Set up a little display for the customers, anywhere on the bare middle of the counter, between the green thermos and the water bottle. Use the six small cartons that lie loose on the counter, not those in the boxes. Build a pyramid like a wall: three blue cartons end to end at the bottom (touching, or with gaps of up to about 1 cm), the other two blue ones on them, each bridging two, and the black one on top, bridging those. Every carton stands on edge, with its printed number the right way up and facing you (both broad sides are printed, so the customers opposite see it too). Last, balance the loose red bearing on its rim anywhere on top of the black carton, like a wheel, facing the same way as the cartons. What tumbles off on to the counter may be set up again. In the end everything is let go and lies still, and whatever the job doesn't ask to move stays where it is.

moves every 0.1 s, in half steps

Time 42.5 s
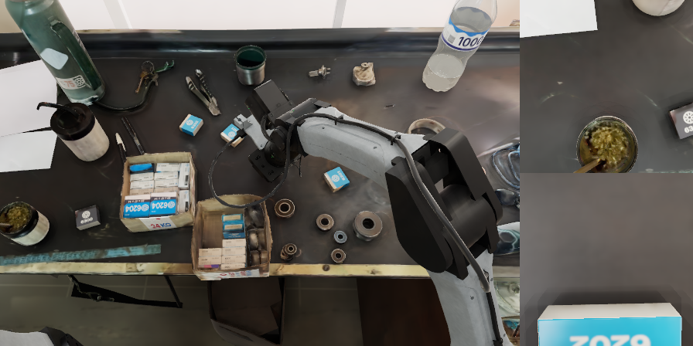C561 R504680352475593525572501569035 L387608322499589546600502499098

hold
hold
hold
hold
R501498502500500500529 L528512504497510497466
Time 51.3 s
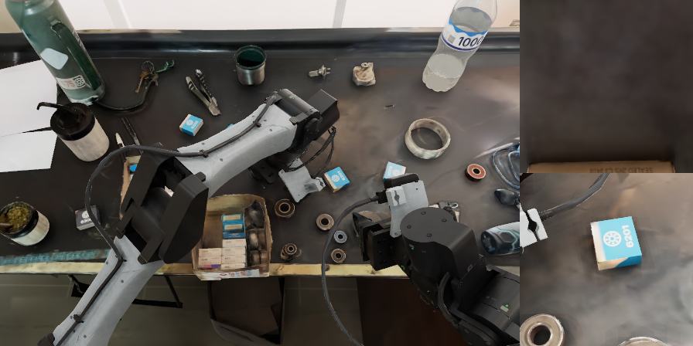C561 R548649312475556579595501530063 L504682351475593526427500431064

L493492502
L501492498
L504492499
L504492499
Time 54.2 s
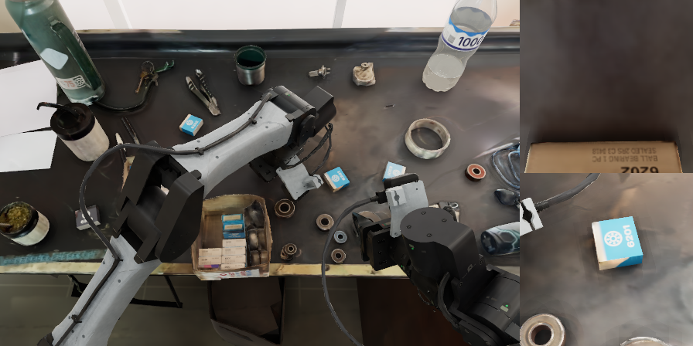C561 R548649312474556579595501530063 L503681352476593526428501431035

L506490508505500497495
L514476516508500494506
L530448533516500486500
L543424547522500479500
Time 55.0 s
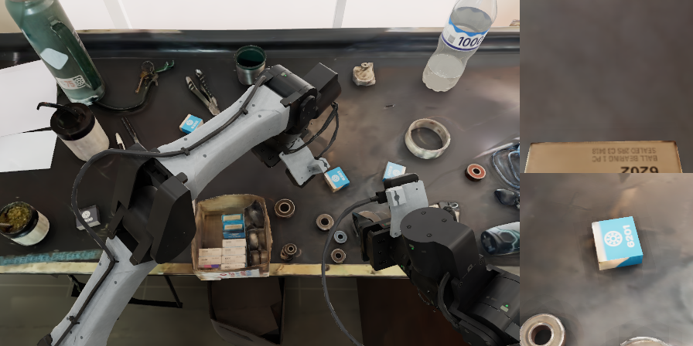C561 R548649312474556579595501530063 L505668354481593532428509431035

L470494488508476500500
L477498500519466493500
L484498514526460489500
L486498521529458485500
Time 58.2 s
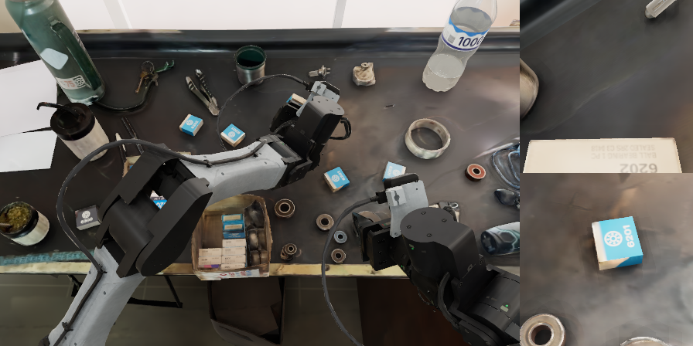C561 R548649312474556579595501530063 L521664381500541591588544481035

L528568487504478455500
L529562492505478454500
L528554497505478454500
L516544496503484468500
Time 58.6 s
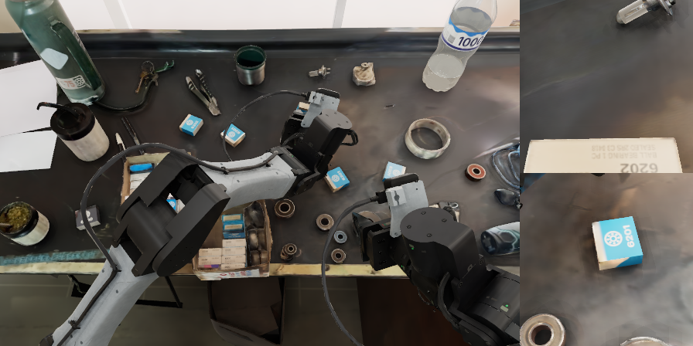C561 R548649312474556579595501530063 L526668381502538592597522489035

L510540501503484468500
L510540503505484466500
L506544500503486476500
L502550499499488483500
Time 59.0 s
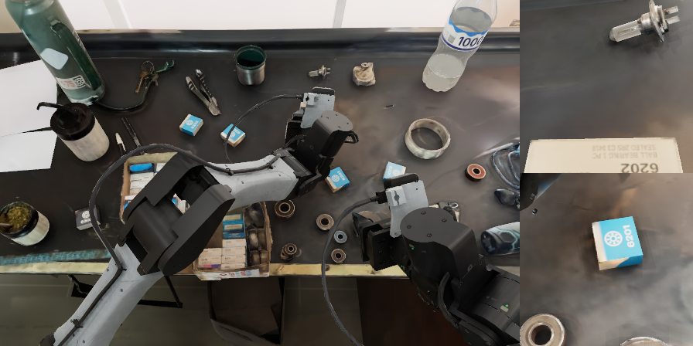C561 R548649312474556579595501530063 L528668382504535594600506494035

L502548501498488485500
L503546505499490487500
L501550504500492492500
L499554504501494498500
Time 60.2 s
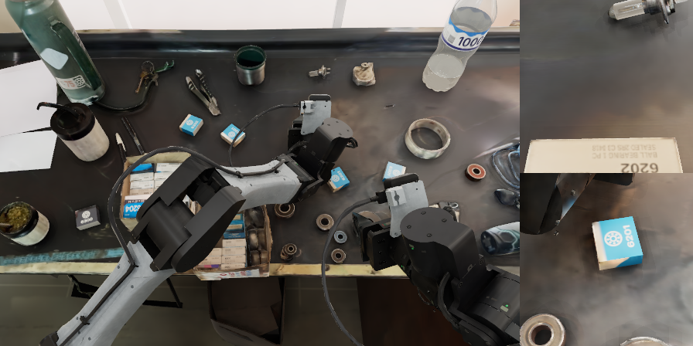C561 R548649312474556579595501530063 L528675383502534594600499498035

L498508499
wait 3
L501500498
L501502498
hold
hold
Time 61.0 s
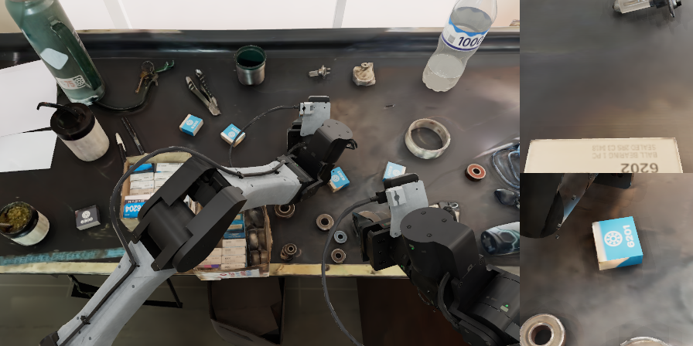C561 R548649312474556579595501530063 L528676383501534594600499499035

L501502498500500500532
L501502498500500500532
L501502498500500500517
hold
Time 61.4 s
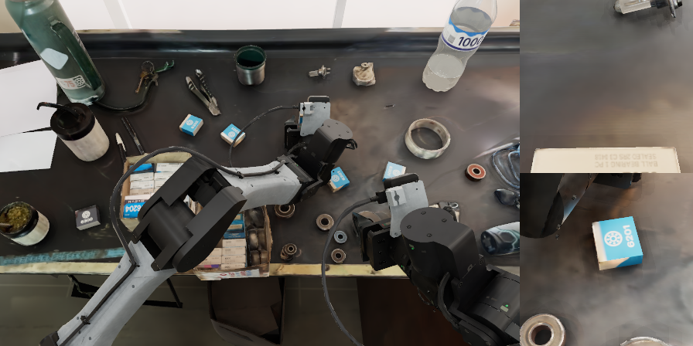C561 R548649312474556579595501530063 L528676383501534594600500499066

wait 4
L502484501502502499500
L503464503504500495500
L505440504506500493500
L505418504507500491500
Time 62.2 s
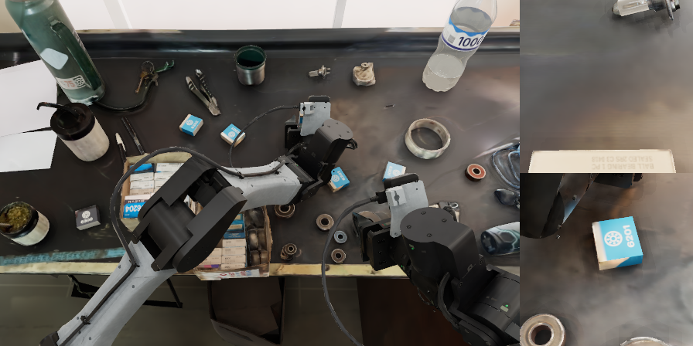C561 R548649312474556579595501530063 L528676383501534594600499499066

L505398504507500491500
L507374506509502490500
L508358508512502487500
L509356507512502487500
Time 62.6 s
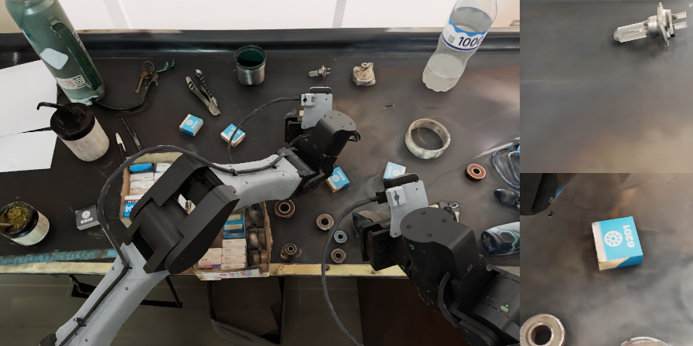C561 R548649312474556579595501530063 L528667383501534594600499499066

L498356508512500487500
L485356508514498485500
L485374508513498485500
L457392507508496492500
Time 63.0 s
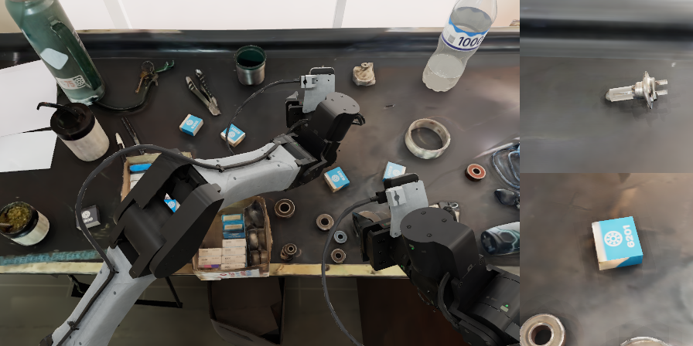C561 R548649312474556579595501530063 L528654383503530595600494499066

L431414503503492497500
L409428499499490502500
R498512508495502495500 L396436502495492505500
R496524515489502489500 L392442499492496508500
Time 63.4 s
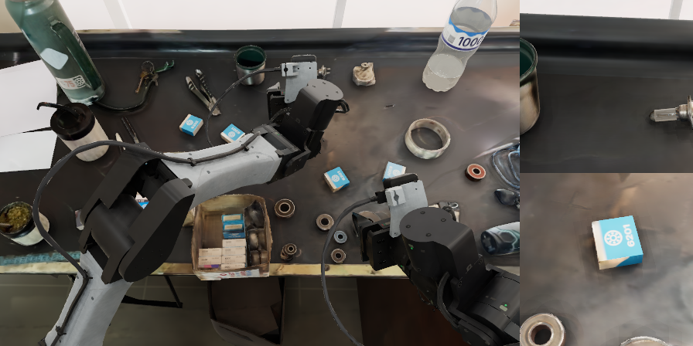C561 R548651312475558578595500530063 L517647383498532595600496504066

R494530521485504486500 L399444497490502507500
R478514535489500489500 L406446495488506507500
R465492550495498495500 L408448493488510507500
R457484559499496498500 L410452494488512507500
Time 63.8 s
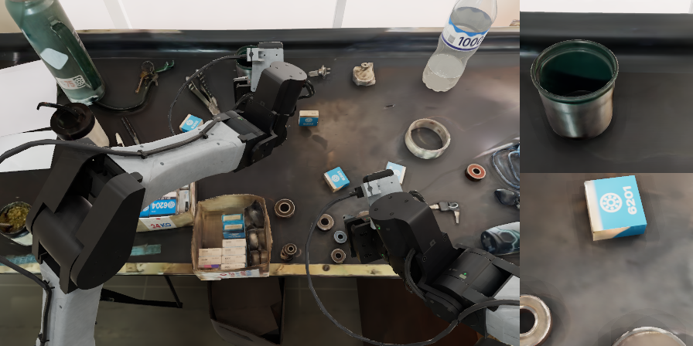C561 R546658316481568571595495530063 L501642383496539592600501504066

R445480564500490500500 L411456492485512508500
R437480570500486500500 L411460490483512508500
R432478572502484501500 L414462488484512506500
R430480572502482501500 L416466487484510506500
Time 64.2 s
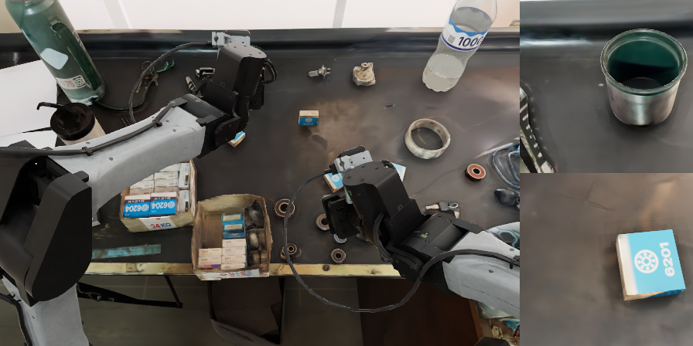C561 R537659326479569569594494535063 L487639382495548588600506502066

R429482569502480501500 L419468486484510504500
R426482571500478500500 L419472484482510503500
R444482553502482501500 L442474484487510503500
R444484553502482501500 L442474484487508501500
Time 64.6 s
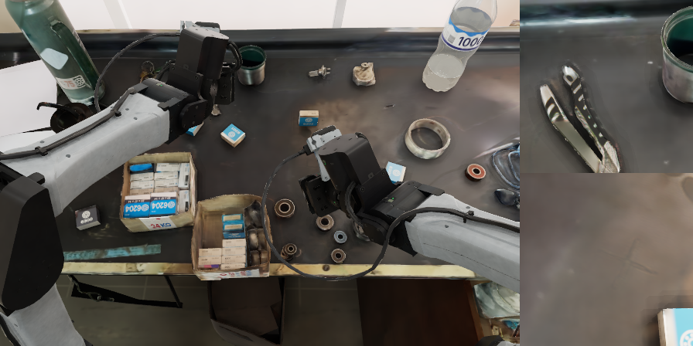C561 R528659335474571566590493543063 L474638381494556583600510501066

R438488558500480500500 L436476482485508500500
R427492569498478499500 L426472482485508500500
R444492551498482499500 L441464488492506498500
R445496547497480497500 L444460486493506496500
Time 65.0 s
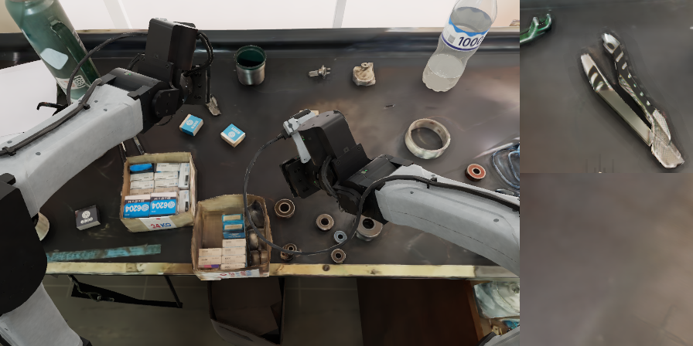C561 R519660344469572562586493550063 L463639379493564576599512500066

R441498554497478497500 L440464483488506497500
R429500567495476496500 L434460484487506494500
R447502548496480499500 L446448493498506493500
R445502547496478499500 L450442492498506491500
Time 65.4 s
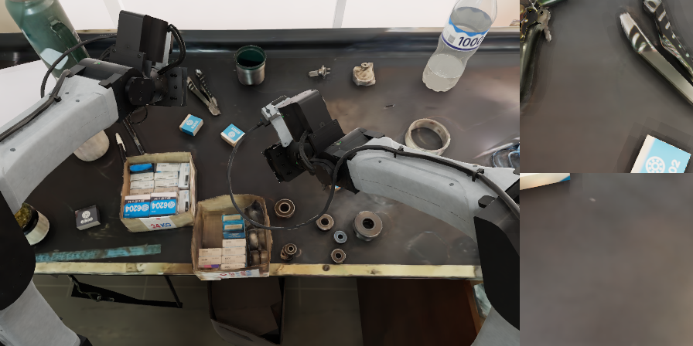C561 R511662352466575556581493558063 L453641377492573568599512499066

R440504552494476498500 L448448485494506492500
R428506563494474498500 L438450483490506491500
R448506544496480499500 L453452489496504493500
R450508538494478498500 L458450488498506491500
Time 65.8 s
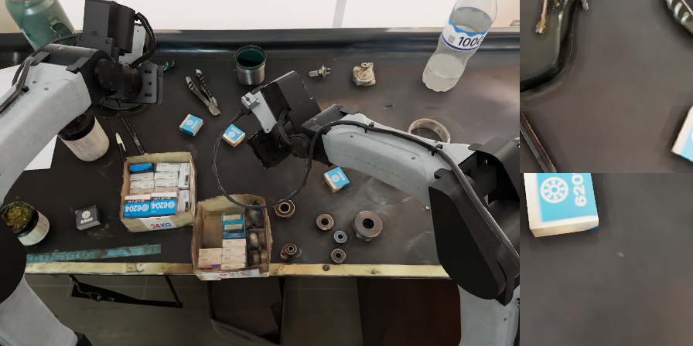C561 R503665359463579549575494566063 L443640375492579561599510500066

R452508537492478498500 L459456482494506490500
R447508541492478500500 L462458481494506490500
R455510533492480500500 L460456487499504489500
R464510525494482500500 L468460487499504489500
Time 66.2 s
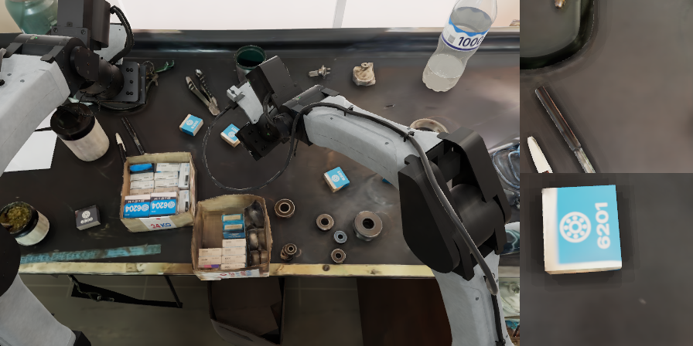C561 R497667364461582541568496573063 L437639372494584555600507500066

R470508519494484500500 L477464485499506489500
R475508514494486500500 L480464488500506492500
R478508513494486500500 L484466489500506492500
R480508511494488500500 L484468491500504492500
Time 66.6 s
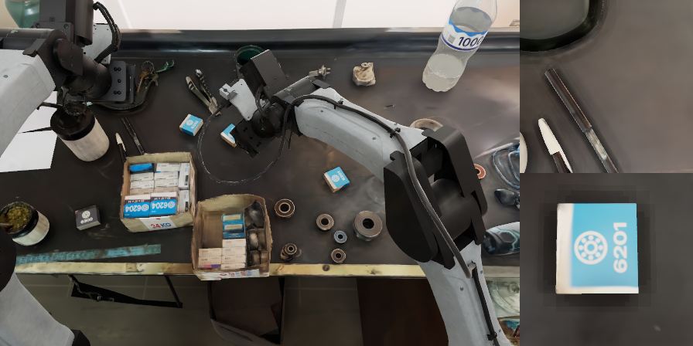C561 R494669366460584535564498577063 L433638370497586551600504499066

R483508510494488500500 L484470491500504492500
R483508510494490500500 L484474491500504492500
R485506508496490501500 L486478492500504494500
R488504507498494501500 L491480495502504494500
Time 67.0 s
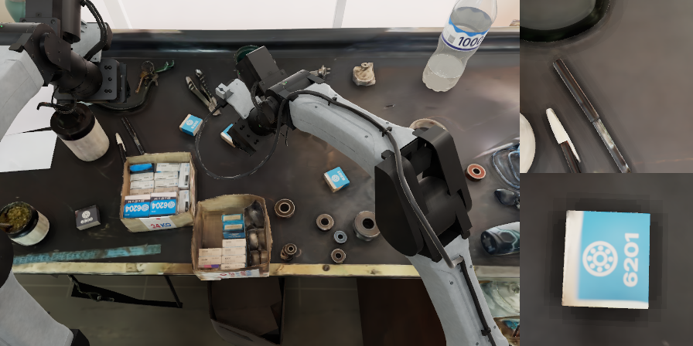C561 R492670366460586531561500579063 L431637369498587549600502500066

R490502506 L496480499503504497500
R492502506 L498482499503504497500
R493502504 L499482498503504497500
R495504505 L497484497503504497500
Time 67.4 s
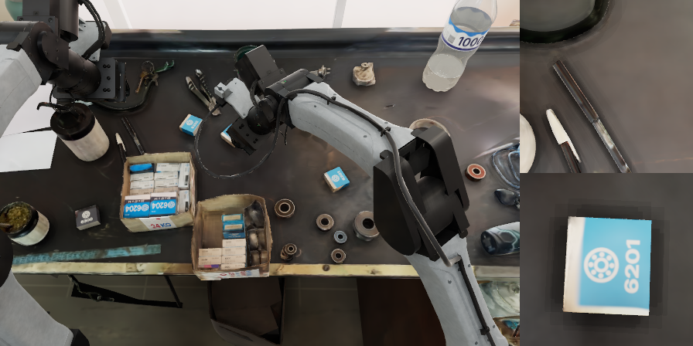C561 R492670367459586531560500580063 L431637369499587549600502499066

R495504503 L497486497
L499486498
L501486498
L501486498
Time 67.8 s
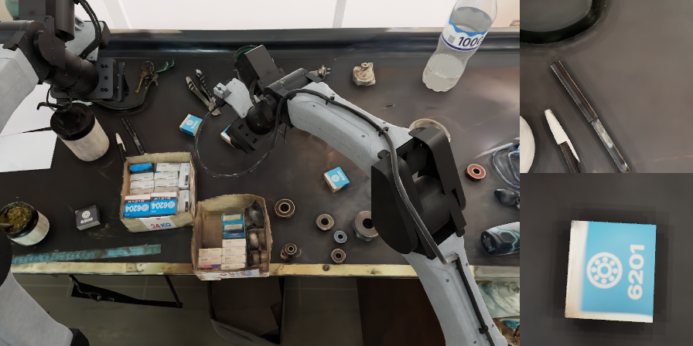C561 R491670367459586530560501580063 L431636369501587549600501498066

L501488498
L499490498
L499492498
L498496499
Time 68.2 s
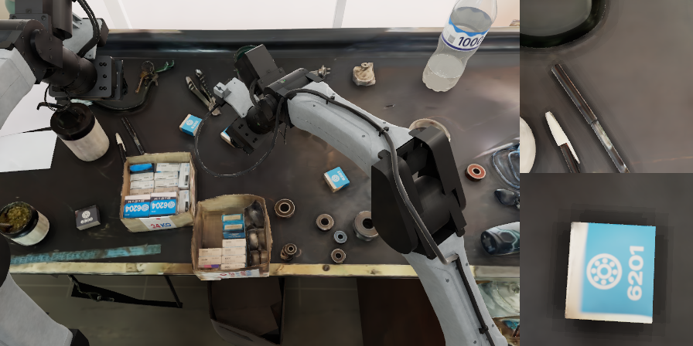C561 R491670367458586530560501580063 L431635369501586551600501498066

hold
hold
hold
R487512509500502500500
R475524514500506500500
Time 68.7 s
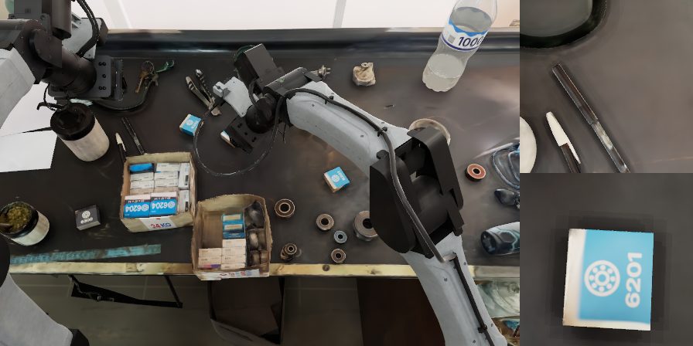C561 R491670368458586530560501580063 L431635369501586551600501498066

R470530517500508500500
R480528511498510499500
R480520505498508499500
R481514503500506500500
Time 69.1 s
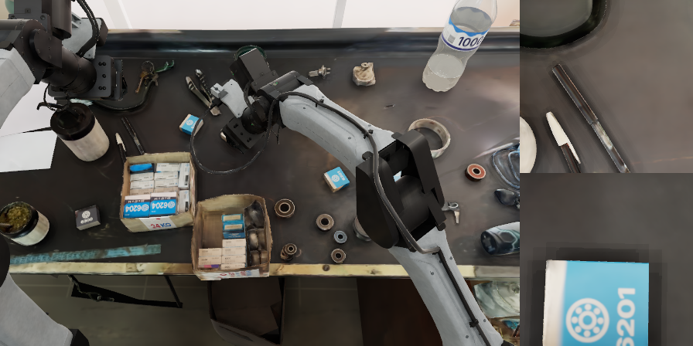C561 R488676371458586530562502578063 L431635369501586551600501498066

R481512503502506499500
R483514501502506499500
R483514501
R484512504
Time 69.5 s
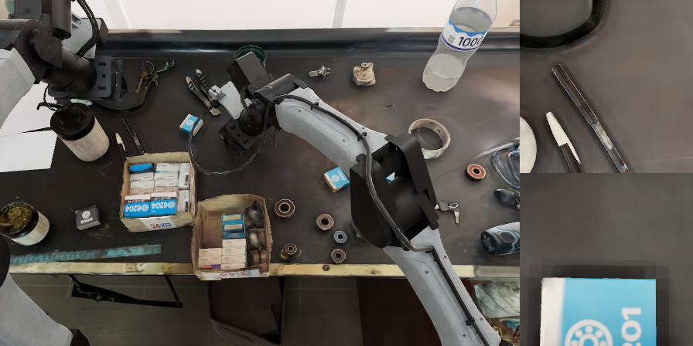C561 R487678372459586531563502578063 L431635369501586551600501498066

R482510505
R485508502
R488506499
R488502497
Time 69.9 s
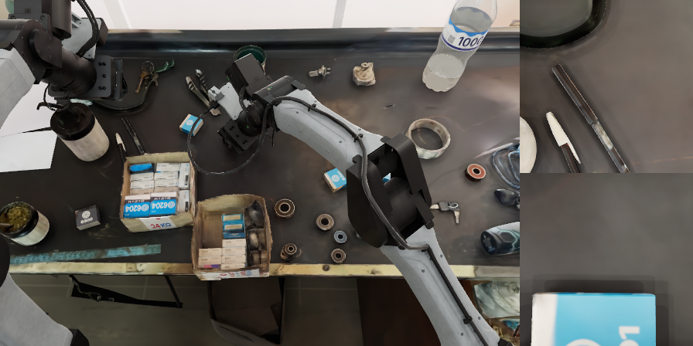C561 R486680373459586531563502577063 L431635369501586551600501498066

R488500497
R488498497
R488500497
R490498497
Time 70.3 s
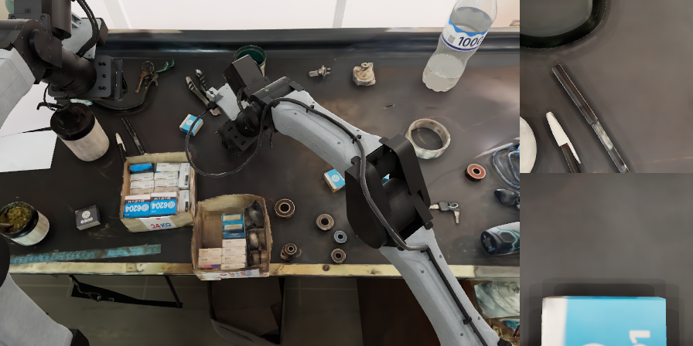C561 R486680372459586531564502577063 L431635369501586551600501498066

R494500500
hold
hold
hold
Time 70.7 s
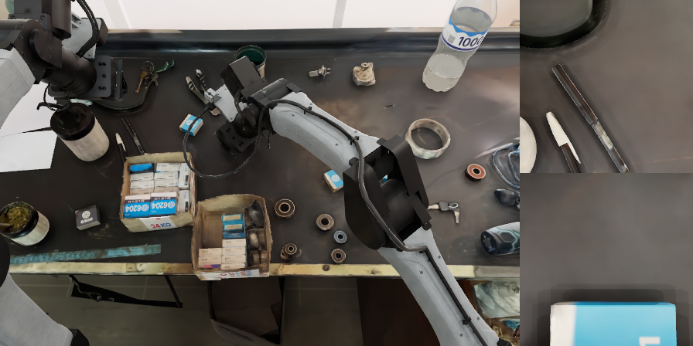C561 R485680372460586532564501577063 L431635369501586551600501498066

R501498502500502500495
R499498502500500500495
R500500500500500500493
R502502499498500499493
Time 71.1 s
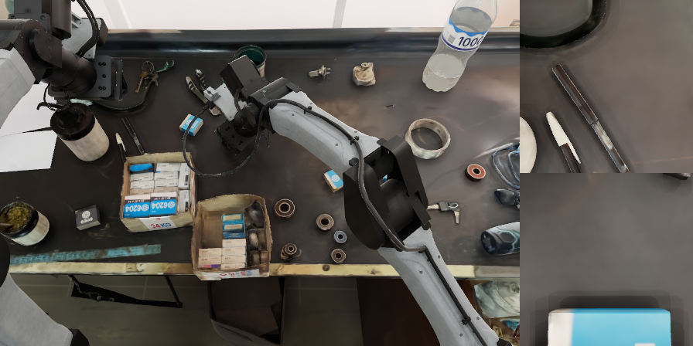C561 R484679373460585533565501576055 L431635369501586551600501498066

R503504497498500499493
R503502497498500499493
R503502497498500499493
R503502497498500499493
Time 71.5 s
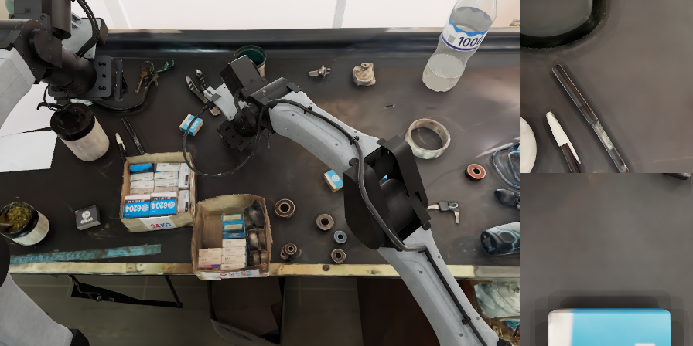C561 R484679373460585533565501576044 L431635369501586551600501498066

R502502499498500499493
R502502499498500499493
R502502499500500500493
R500500500500500500493
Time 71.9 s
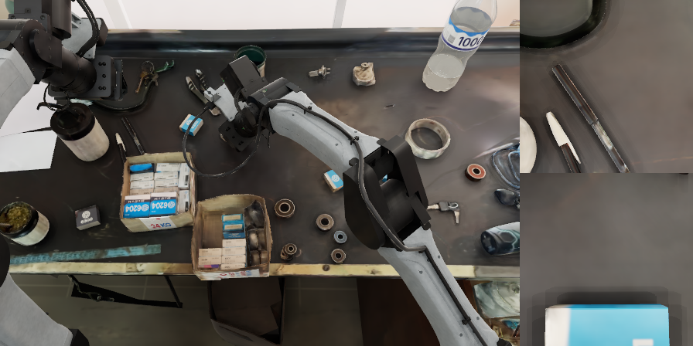C561 R485680372460586533565501576035 L431635369501586551600501498066

R500502500500500500493
R500500500500500500493
R500502500500500500495
R494482507503500503495
